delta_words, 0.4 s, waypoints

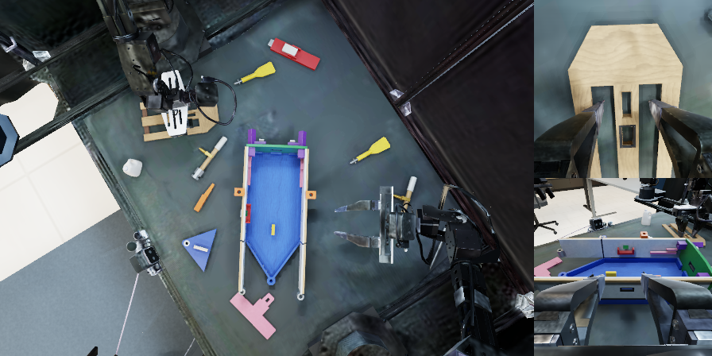R 152 707 -25, -95 31 4, 4 0 100, 39. L -207 849 248, 17 98 3, 14 0 -99, 44. Camera 863, 0 100 9, 100 0 0

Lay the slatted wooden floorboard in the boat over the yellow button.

R right 0 tipaway 0 open 1 L right 0 ccw 1 close 44
